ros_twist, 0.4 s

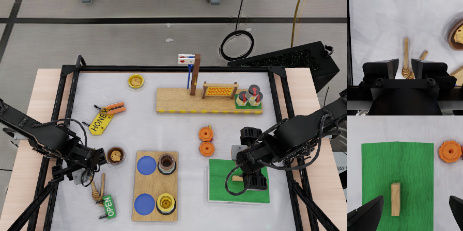R -103 -208 201, 2 26 -97, 100 -5 0, 67. L -109 307 46, -30 -12 -95, 40 -92 -1, 25. Camera -314 8 1000, 43 -1 -90, 0 -100 1

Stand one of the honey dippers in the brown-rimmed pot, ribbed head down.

right_twist: {linear: {x: 0.000, y: 0.000, z: 0.000}, angular: {x: 0.00, y: 0.00, z: 0.00}}
right_gripper: {position: 0.068}
left_twist: {linear: {x: -0.015, y: -0.008, z: -0.048}, angular: {x: 0.00, y: 0.00, z: 0.00}}
left_gripper: {position: 0.024}
